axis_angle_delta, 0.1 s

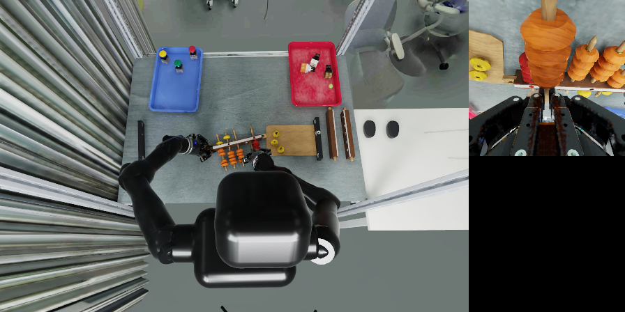R 393 -51 74, 56 16 -81, -31 95 -2, 8. L 420 143 15, 17 -60 -78, 96 26 0, 21. Camera 8 14 1247, 30 2 -96, 1 -100 -2

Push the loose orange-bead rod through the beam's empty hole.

right position: -0.7 1.1 -1.8; rotation: 0.32 0.32 -0.89 3.4; gripper: 0.0
left position: 0.0 0.0 0.0; rotation: 0.73 -0.32 -0.60 0.1; gripper: 0.0
